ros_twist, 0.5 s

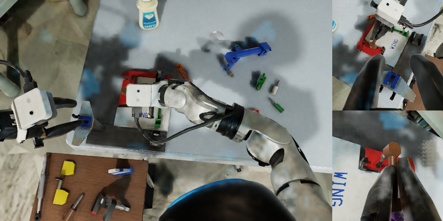R 398 15 63, 59 54 -60, 81 -32 50, 9. L 323 143 205, 12 -79 -61, -99 -2 -17, 26. Camera 111 33 661, 33 -11 -94, -32 -95 0

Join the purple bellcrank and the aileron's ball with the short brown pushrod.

right_twist: {linear: {x: 0.000, y: -0.001, z: -0.017}, angular: {x: 0.00, y: 0.00, z: 0.00}}
right_gripper: {position: 0.000}
left_twist: {linear: {x: 0.000, y: 0.000, z: 0.000}, angular: {x: 0.00, y: 0.00, z: 0.00}}
left_gripper: {position: 0.027}
